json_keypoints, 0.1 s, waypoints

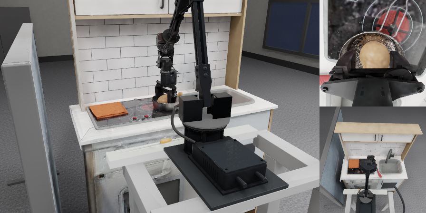R 317 -40 92, 0 0 -100, 97 26 0, 56. Camera -466 283 391, 87 -34 -36, -36 -93 0
{"arm": {"points": [316.9, -39.1, 211.5, 279.9, -49.5, 91.7, 353.3, -30.0, 91.4]}}

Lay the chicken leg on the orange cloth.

{"arm": {"points": [316.5, -38.2, 211.3, 299.9, -43.7, 91.3, 332.6, -34.9, 91.2]}}
